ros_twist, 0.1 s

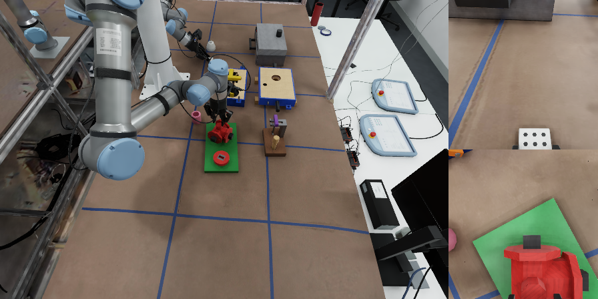R 355 -381 130, 1 0 -100, 92 -39 1, 42. L 228 292 20, 70 6 -71, 9 -100 0, 37. Camera 421 -1147 986, -3 58 -82, 100 6 1

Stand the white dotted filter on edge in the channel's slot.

right_twist: {linear: {x: 0.000, y: 0.000, z: 0.000}, angular: {x: 0.00, y: 0.00, z: 0.00}}
right_gripper: {position: 0.042}
left_twist: {linear: {x: 0.000, y: 0.000, z: 0.000}, angular: {x: 0.00, y: 0.00, z: 0.00}}
left_gripper: {position: 0.000}
